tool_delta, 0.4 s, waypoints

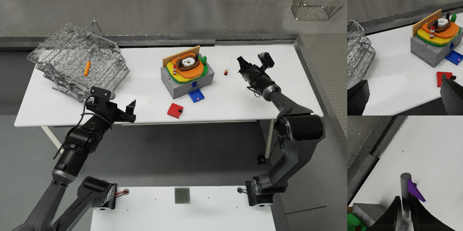R 324 723 638, 6 60 80, 62 60 -50, 9. L -169 602 388, 25 46 85, 95 3 -30, 83. Camera 895, 1 87 49, 100 -1 0

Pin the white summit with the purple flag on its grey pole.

R447432491537491451491 L500500500500500500501
